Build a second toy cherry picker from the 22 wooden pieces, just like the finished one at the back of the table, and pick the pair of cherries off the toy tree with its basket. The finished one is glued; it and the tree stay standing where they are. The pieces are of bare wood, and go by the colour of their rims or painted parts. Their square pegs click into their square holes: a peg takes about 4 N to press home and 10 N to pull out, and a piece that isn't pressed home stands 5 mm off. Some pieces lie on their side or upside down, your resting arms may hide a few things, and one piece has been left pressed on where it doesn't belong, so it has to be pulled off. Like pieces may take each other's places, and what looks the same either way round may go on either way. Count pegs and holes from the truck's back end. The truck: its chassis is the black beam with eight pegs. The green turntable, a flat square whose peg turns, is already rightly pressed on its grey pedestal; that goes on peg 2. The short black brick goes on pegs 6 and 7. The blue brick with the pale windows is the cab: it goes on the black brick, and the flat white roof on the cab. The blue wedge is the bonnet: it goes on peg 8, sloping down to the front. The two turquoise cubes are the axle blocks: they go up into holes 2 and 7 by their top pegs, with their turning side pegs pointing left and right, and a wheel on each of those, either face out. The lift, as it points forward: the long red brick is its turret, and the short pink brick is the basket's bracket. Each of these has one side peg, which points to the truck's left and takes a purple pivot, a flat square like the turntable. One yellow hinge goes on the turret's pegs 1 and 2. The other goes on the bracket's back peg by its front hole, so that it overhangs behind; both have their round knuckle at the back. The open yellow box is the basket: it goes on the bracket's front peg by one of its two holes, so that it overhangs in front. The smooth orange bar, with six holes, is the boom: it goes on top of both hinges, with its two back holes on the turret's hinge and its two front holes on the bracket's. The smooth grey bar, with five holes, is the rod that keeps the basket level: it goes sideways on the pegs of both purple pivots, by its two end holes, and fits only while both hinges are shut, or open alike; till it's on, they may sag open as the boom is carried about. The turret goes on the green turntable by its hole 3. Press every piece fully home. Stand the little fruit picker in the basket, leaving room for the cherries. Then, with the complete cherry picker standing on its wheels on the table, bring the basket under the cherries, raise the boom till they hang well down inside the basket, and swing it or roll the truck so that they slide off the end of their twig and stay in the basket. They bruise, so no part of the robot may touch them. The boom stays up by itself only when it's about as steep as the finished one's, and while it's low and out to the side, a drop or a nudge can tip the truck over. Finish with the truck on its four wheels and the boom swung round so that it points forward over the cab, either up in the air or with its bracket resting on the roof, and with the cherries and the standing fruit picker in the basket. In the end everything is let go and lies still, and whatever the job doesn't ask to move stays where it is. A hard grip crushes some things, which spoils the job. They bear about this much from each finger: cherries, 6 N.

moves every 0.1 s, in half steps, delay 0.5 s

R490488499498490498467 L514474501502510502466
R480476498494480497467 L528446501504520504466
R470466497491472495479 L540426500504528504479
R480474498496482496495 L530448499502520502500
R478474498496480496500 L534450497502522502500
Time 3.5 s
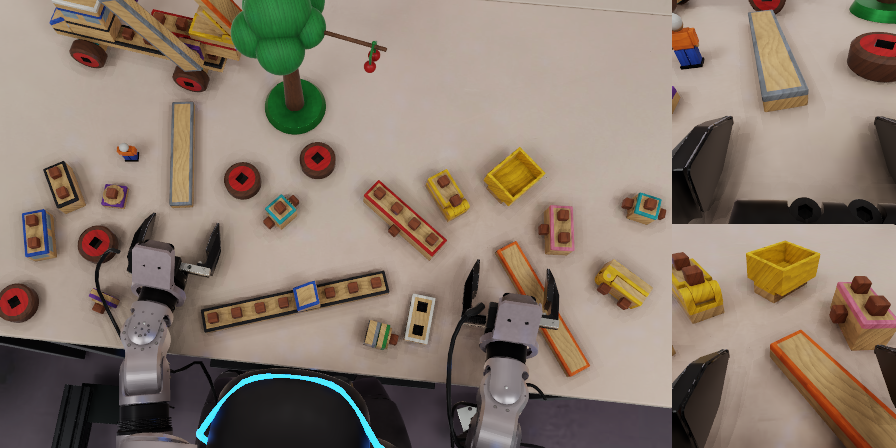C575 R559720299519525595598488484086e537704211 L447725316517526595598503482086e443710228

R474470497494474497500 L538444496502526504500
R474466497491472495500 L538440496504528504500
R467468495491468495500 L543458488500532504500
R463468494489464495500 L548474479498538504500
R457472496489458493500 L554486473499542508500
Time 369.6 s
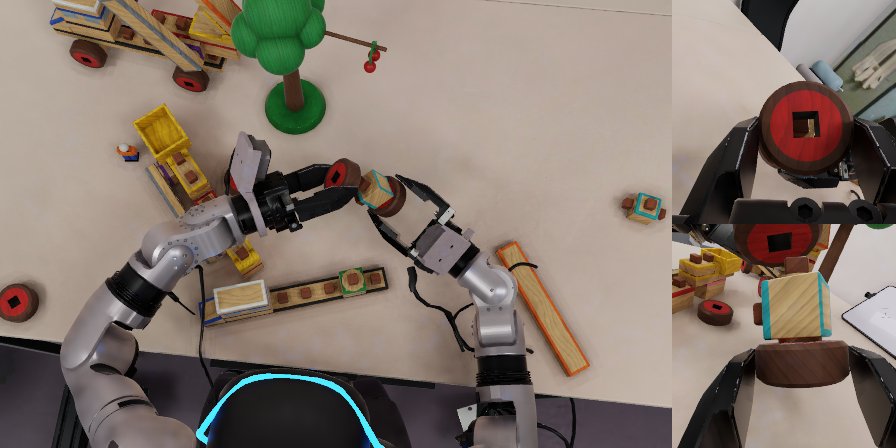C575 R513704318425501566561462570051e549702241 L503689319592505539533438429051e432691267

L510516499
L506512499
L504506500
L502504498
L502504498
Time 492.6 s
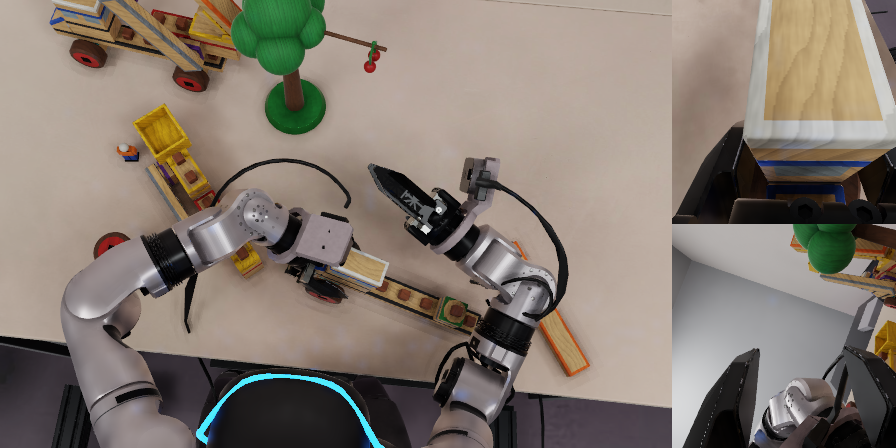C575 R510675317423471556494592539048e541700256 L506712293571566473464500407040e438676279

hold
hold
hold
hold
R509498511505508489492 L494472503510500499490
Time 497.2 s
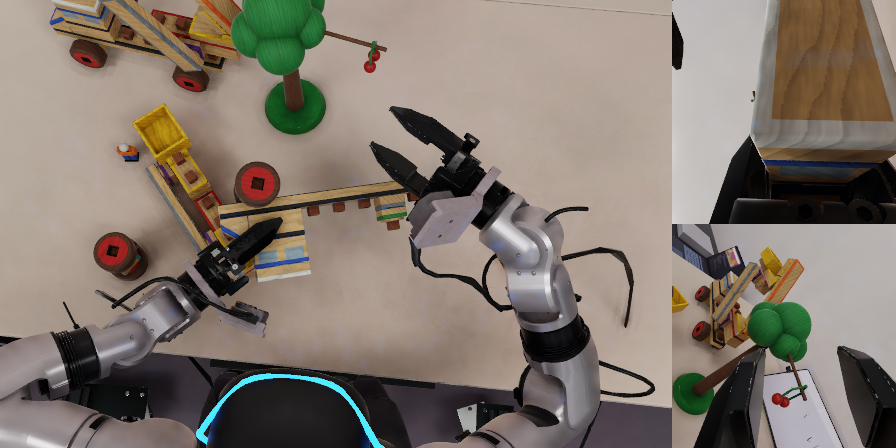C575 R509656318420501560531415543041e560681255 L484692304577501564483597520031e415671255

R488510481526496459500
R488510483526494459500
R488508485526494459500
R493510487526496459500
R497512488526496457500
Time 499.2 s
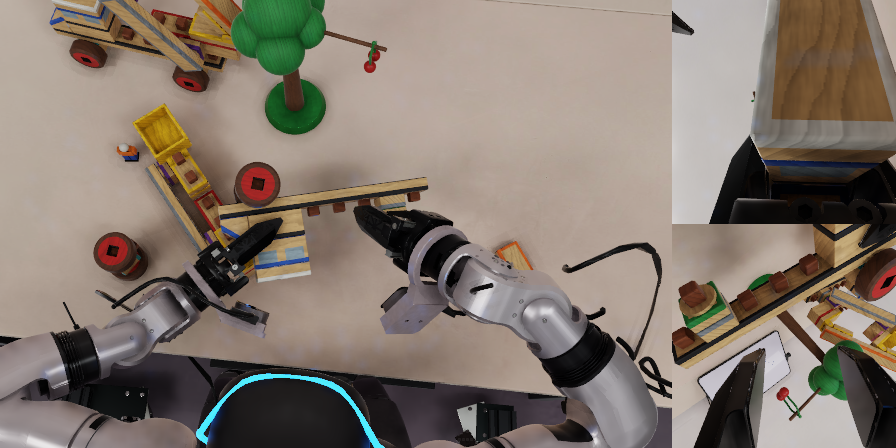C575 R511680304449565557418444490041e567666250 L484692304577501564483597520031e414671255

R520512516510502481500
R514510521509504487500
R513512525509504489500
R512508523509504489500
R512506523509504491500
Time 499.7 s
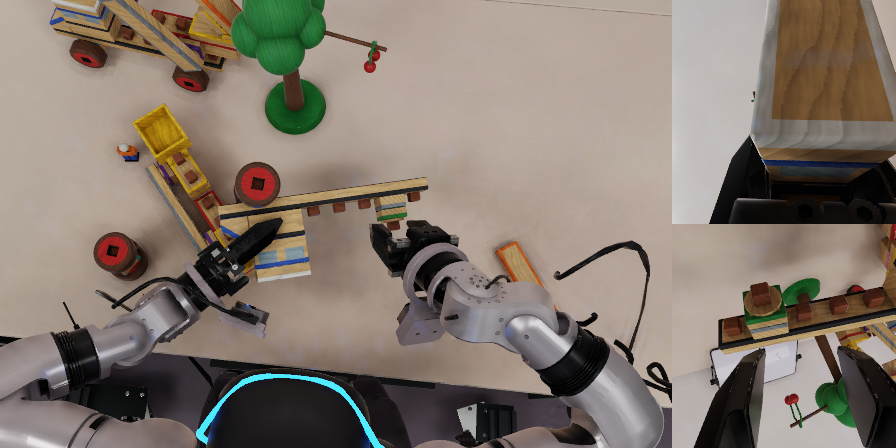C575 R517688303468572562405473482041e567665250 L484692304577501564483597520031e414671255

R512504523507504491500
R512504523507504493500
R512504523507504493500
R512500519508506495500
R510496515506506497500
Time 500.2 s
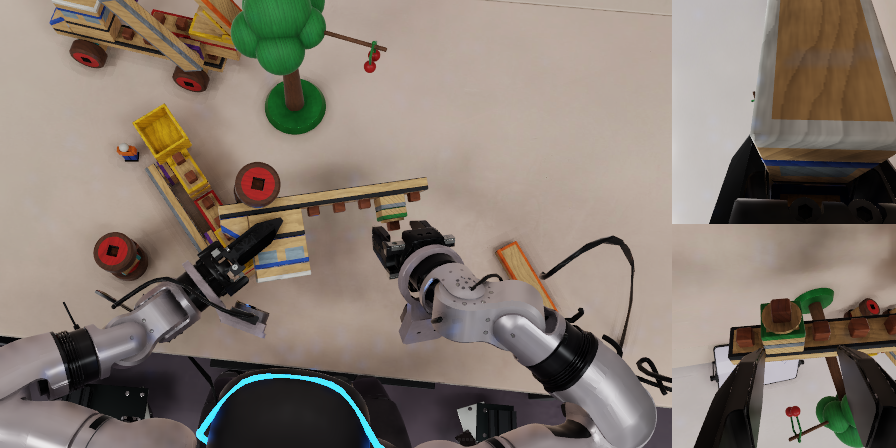C575 R517692304473573563404481480041e566667251 L484692304577501564483597520031e414671255

R509492513506506499500
R509490513506504499500
R509490513506504499500
R509490513506504499500
R507490511506504501500
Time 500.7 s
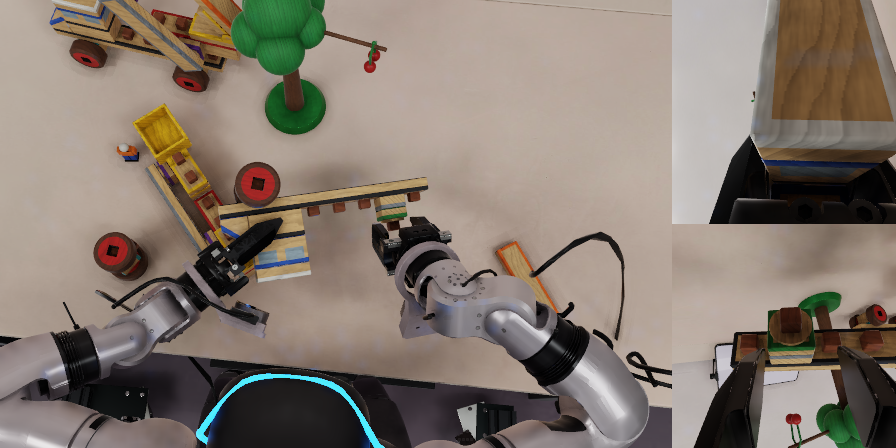C575 R518694306475573564403485480041e565668253 L484692304577501564483597520031e414671255

R505494508
R502496504
hold
hold
hold
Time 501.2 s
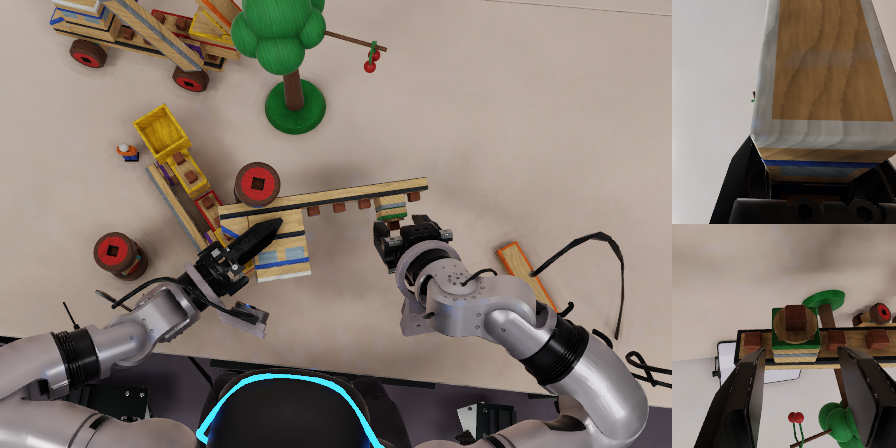C575 R518693307477572565403487481041e565668253 L484692304577501564483597520031e414671255

hold
R498510504498500500500
R499520508
R495528513496500500500
R495526513
R495522511
R497516508
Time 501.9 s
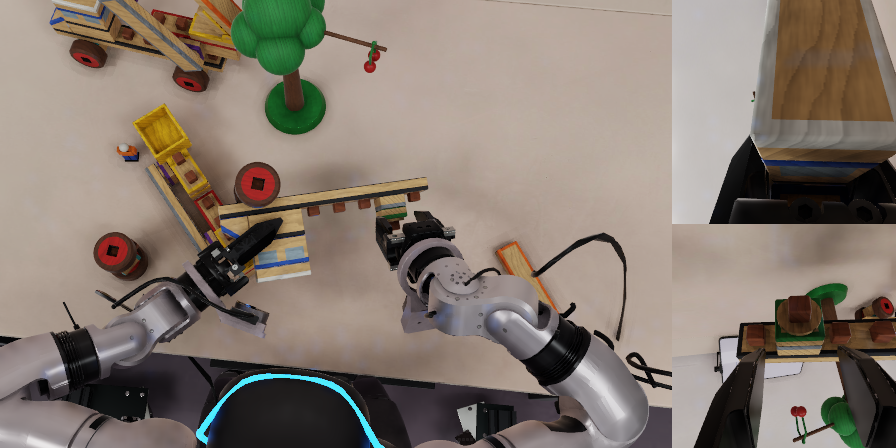C575 R519693308477571566403486481041e565669253 L484692304577501564483597520031e414671255

R495514509
R495514509
R495514509
R497510506
R494506505
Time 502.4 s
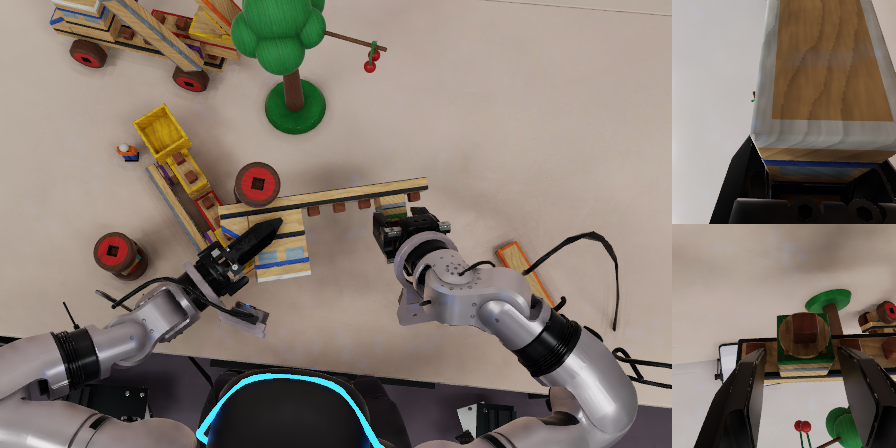C575 R518697311477572565403485482041e564672254 L484692304577501564483597520031e414671255

R496504502500498500460
R496502500500498500460
R502500500500500498469
R502500500500500498469
R502500500500500498469
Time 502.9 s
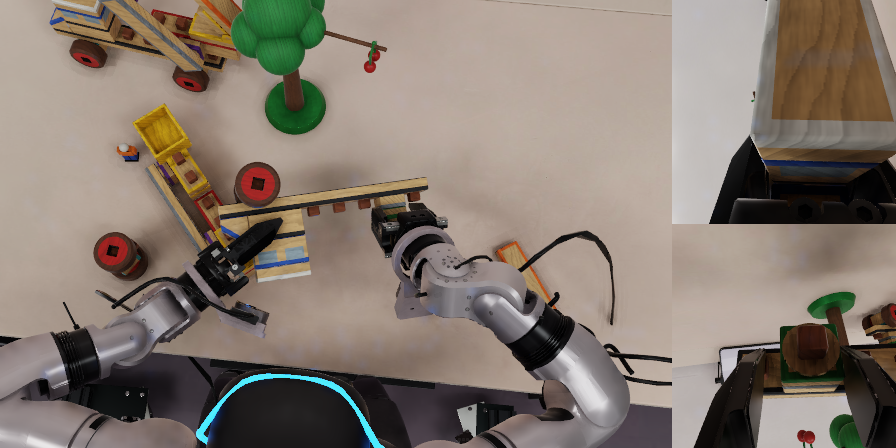C575 R518700312477572565403485483041e563673255 L484692304577501564483597520031e414671255

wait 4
L500500500500500500518
L500500500500500500518
L500500502500500500516
R494498501
R494498501
R496498500
R496498500
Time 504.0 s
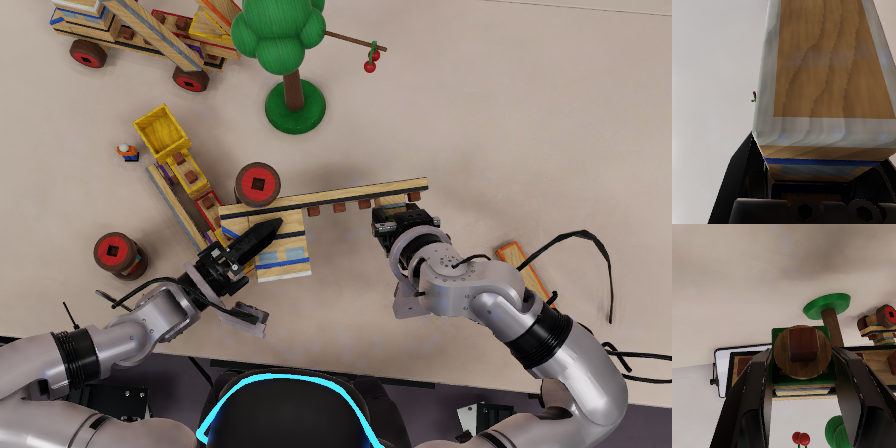C575 R518700312477573565403486481031e563673255 L484692304577500564483597520046e414671255

R496498500 L491502493
R496498500 L482502486
R496498500 L467502469
L456500458
L445502449
L444502443
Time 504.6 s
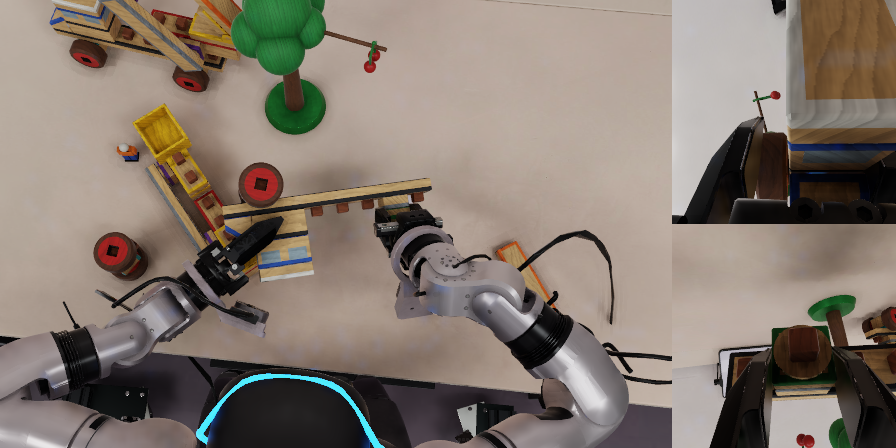C575 R518700312477573565403486482031e563673255 L484692305577501564483596520048e414669253

L450494461485498487500
L456484478474494477500
L459478492465490469500
L457480496463490468500
L456484498463488468500
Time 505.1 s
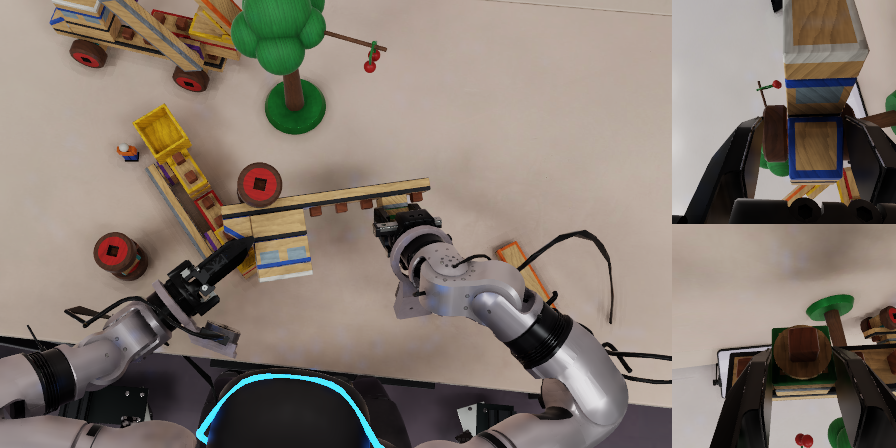C575 R517700312477573565403485482031e563673255 L473692296577501564481596521048e413660247

L454486499461488468500
L452492499461488468500
L452498499461488468500
L452504499463486468500
L450506499463484470500
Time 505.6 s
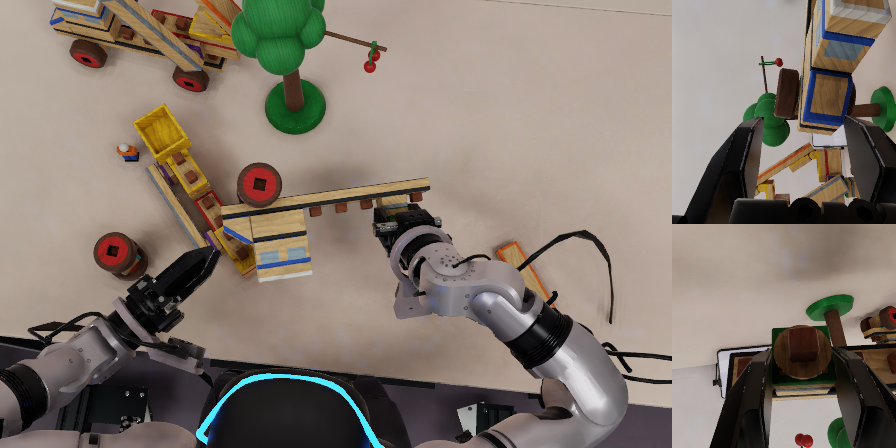C575 R517700312477573565403485482031e563673255 L464686294574500567498600502048e414650242

L448506499463484470500
L446506501461486470500
L446506499461486470500
L448506499463486472500
L448504499463486472500
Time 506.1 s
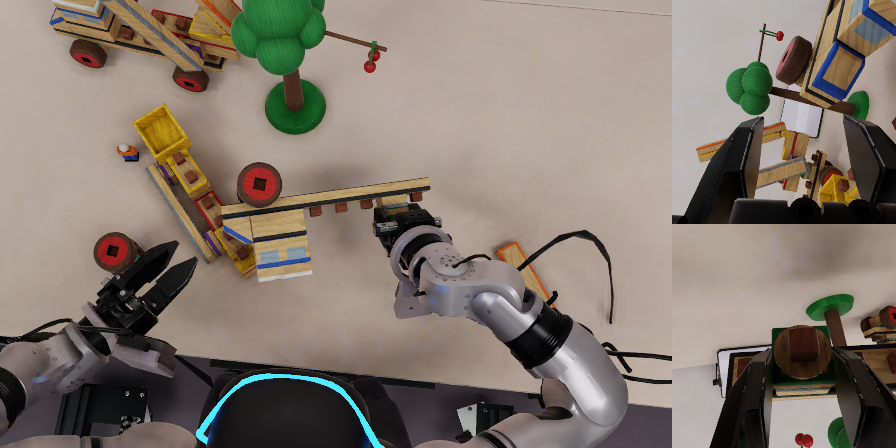C575 R517700312477573565403485482031e563673255 L456684293570501572522595477048e416646241

L448504499463486472500
L448504499463484470500
L448502499465484469500
L446502501465484471500
L446500501467486471500
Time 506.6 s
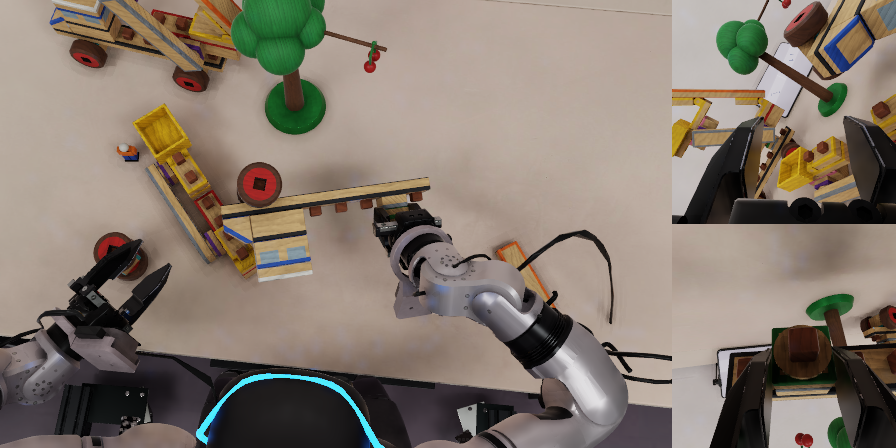C575 R517700312477573565403485482031e563673255 L447685293565506575543579456048e416646241

L446504503469486471500
L446506507473484471500
L449528509477484474500
L451550509478484478500
L456562502478486484500
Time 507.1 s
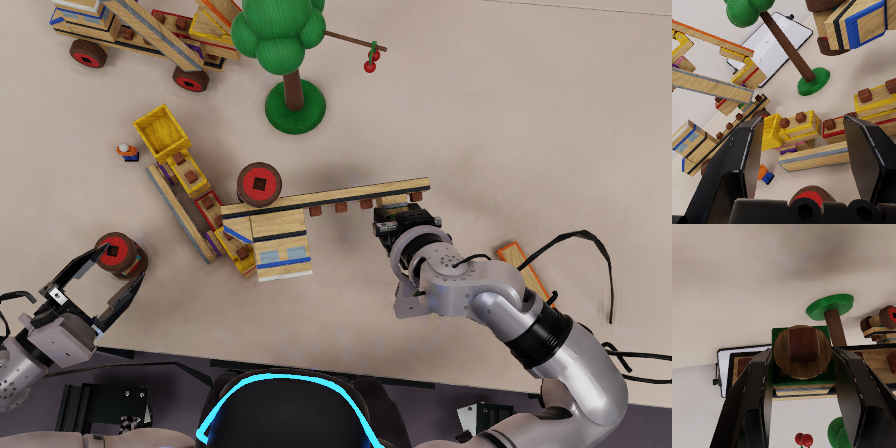C575 R517700312477573565403485482031e563673255 L438687292562515577562552441048e415648242

L458570500477488488500
L460576498477490488500
L462578498477490488500
L466560497481492494500
L476548502484494498500
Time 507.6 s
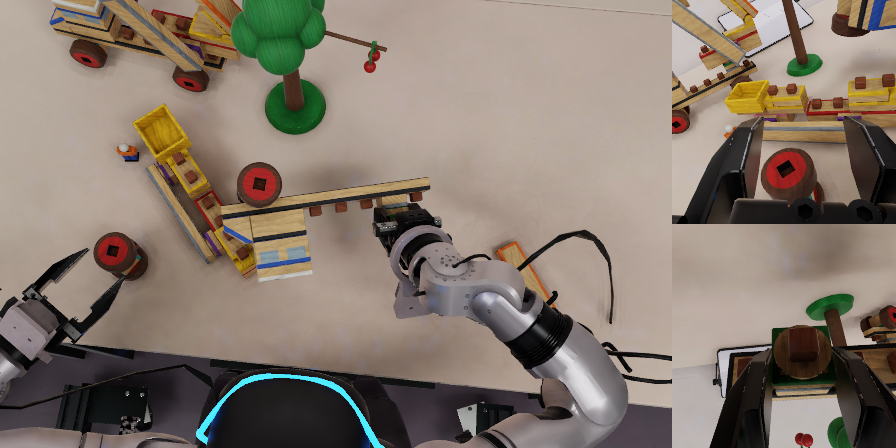C575 R517700312477573565403485482031e563673255 L430694292560517578574525438048e413655243

L483542508486494497500
L487542509488494497500
L486538505488496499500
L486530503490496501500
L488526501490496501500
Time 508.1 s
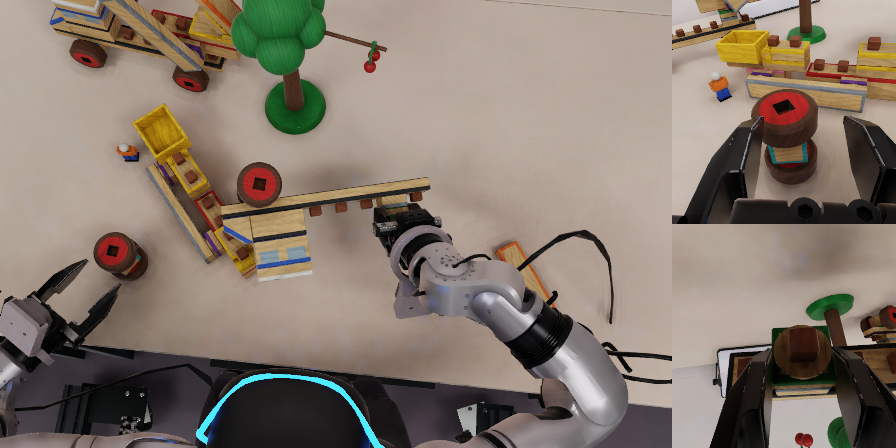C575 R517700312477573565403485482031e563673255 L426707293558520579579509439048e411665241

L488524501492496501500e501516488
L488522501492496501500e501516486
L490520503494498501500
L493512507
L492512499
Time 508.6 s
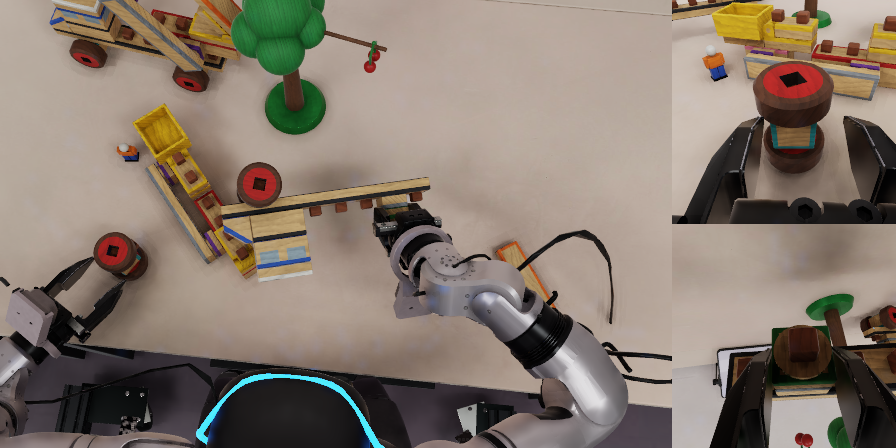C575 R517700312477573565403485482031e563673255 L426713295558522578580502440048e411671241

L491508495496500504500
L493508495
L491508495
L493506495
L493506495
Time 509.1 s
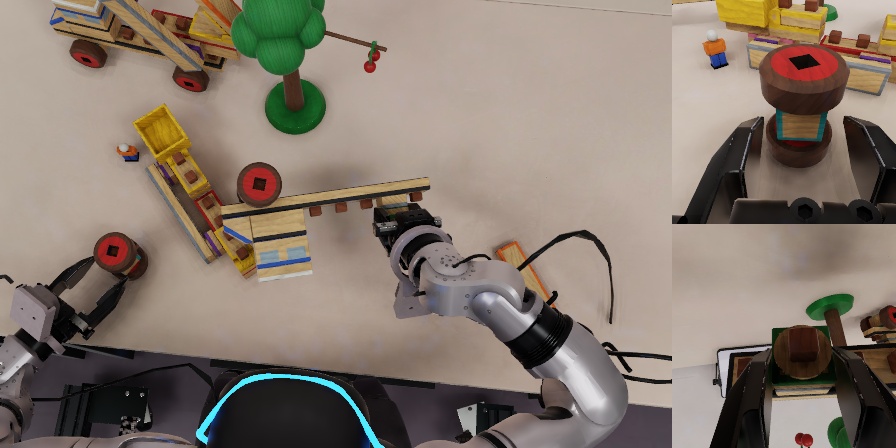C575 R517700312477573565403485482031e563673255 L425716297557523579581499441048e411674239

L496504496
L498502498
L498502498
hold
hold
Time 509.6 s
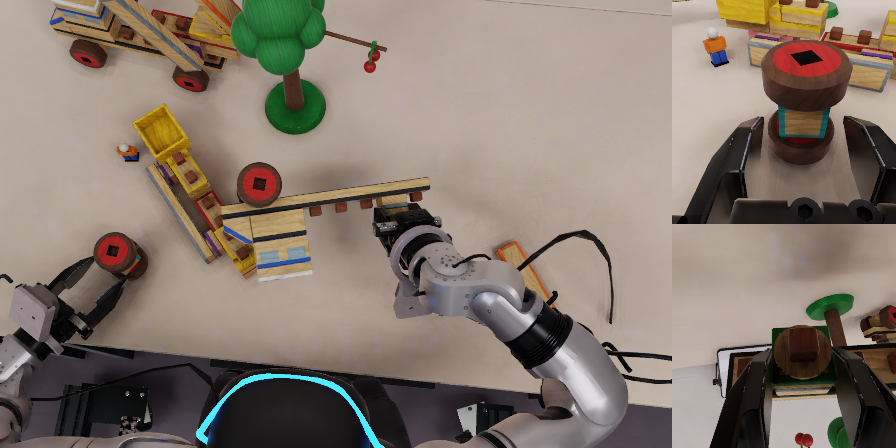C575 R517700312477573565403485482031e563673255 L425716296557524578581500441048e411674239

hold
L504504504500502500500
L509510507502506502500
L513510511502506502500
L513510511
L511506511
L511506513
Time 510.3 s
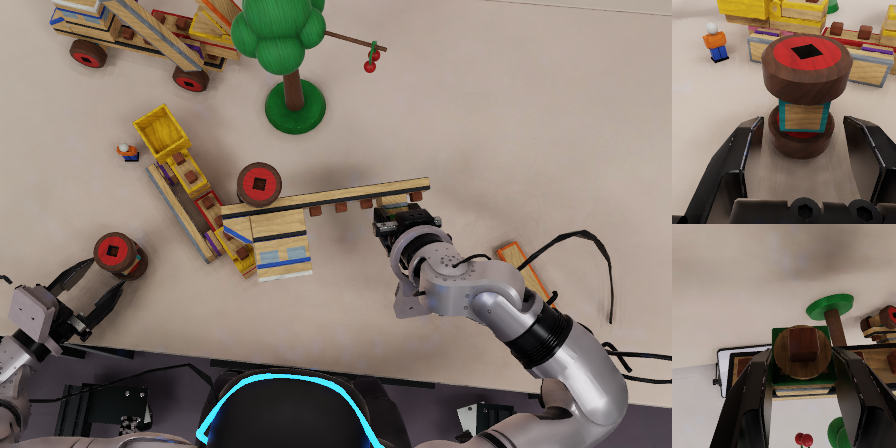C575 R517700312477573565403485482031e563673255 L424717296557525578581500441048e411674239

L509504513
L509502511
L507502507
L504502504500502498460
L504500504502502498460
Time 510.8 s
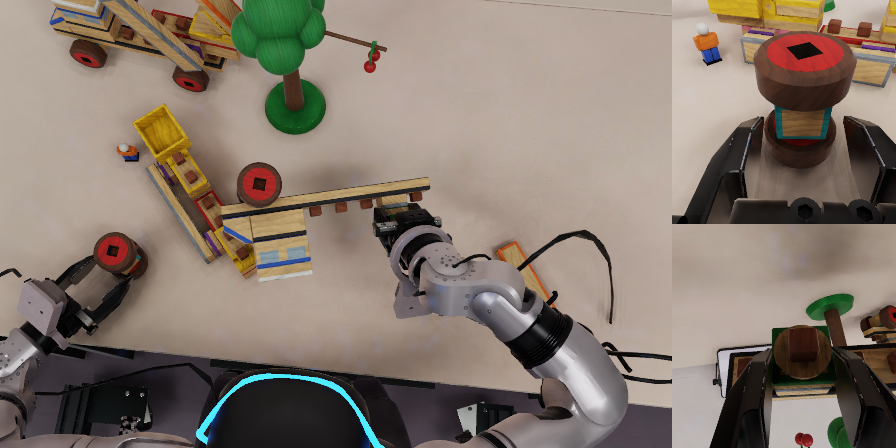C575 R517700312477573565403485482031e563673255 L426718298559525577579501439048e412676240

L502498504502502498465
L502498504502500498469
L502498504500500498469
L502498502500500500469
hold
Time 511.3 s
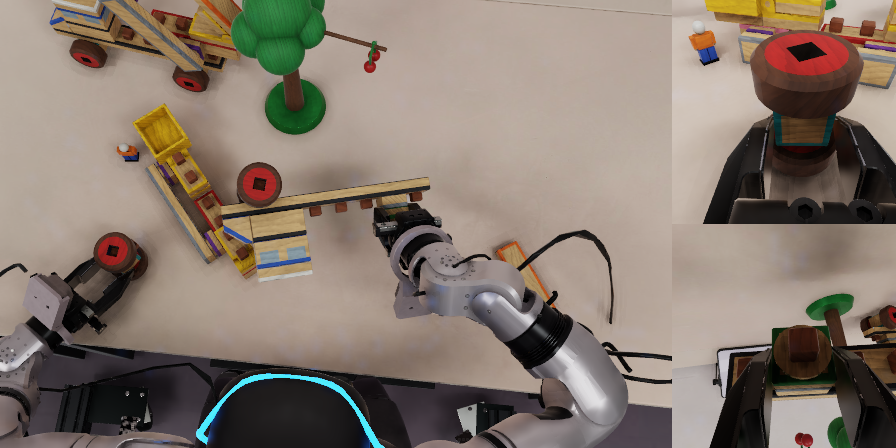C575 R517700312477573565403485482031e563673255 L427719300560525576579501438031e412677241

hold
hold
hold
R500480498493504515490
R500460496489510529490
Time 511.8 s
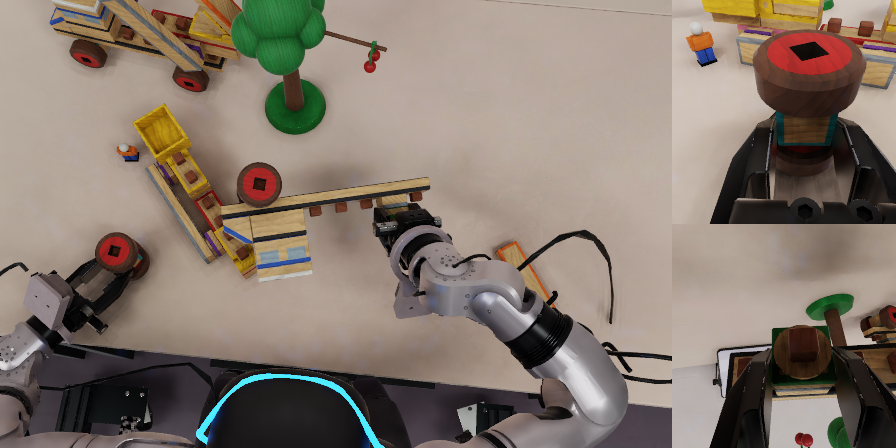C575 R517700312477573565403485482031e563673255 L428719300560525576579500438031e412677241

R497444494482514540490
R493440495480514544490
R493440495480514544490
R497440492480514544490
R495446492482512540490 L500470500
R497452494484512536490 L500440500
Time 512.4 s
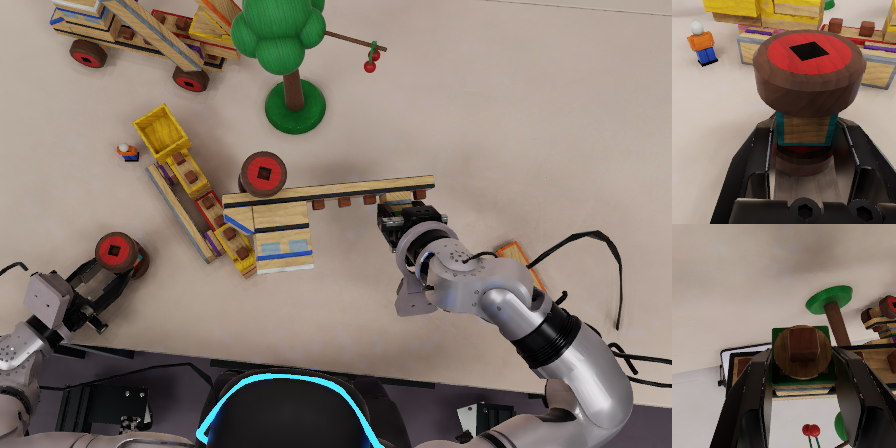C575 R518695312471572563405473487031e564671255 L428719300560525576579500438031e412676241

R496458496485510532490 L502418502
R498456496487510531490 L513416507501500490490
R497454494487510531490 L523416506501502486490
R499458494487510529490 L525426506498502484490
R497458494483510534490 L547448507494508477490
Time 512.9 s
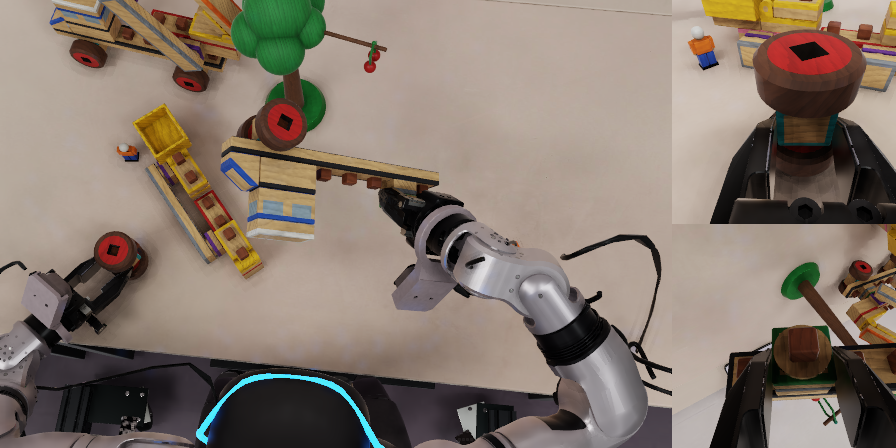C575 R516684311457570557416446501031e565667254 L427715299560527575578502437031e412672242

R497458494482512538490 L567468509491512467490
R498468496487508529490 L555486507491510473490
R498478496485510528490 L557488506489512475490
R499488494479510530490 L567490507487514471490
R499492494483508526490 L555492507490512477490
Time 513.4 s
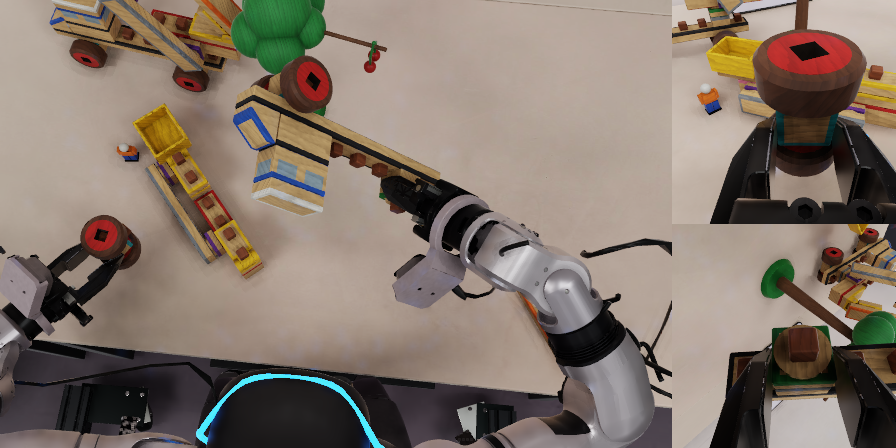C575 R516675310447565555429431514031e566665253 L431698300564524573576496435031e412657243

R499494494483508526490 L561494506489514475490
R499496494481510530490 L569492507489518471490
R499496494484510526490 L557492504492514477490
R497494494483510528490 L559492504490514477490
R493492493481510530490 L569488505489516473490e498554498
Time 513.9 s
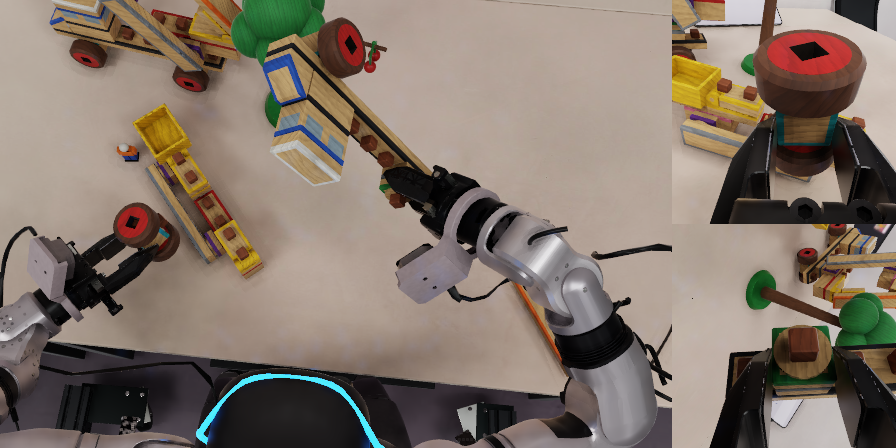C575 R515671310438559552447420528031e566665252 L445695302574515566567475430031e412657244

R495496494484506524490 L559488504494514477490e498552496
R495496494484508526490 L561484504494518477490
R495494492483508530490 L569474507495520474490
R497494492476512539490 L582478496493528469490
R497492492476512539490 L577484482493532473490
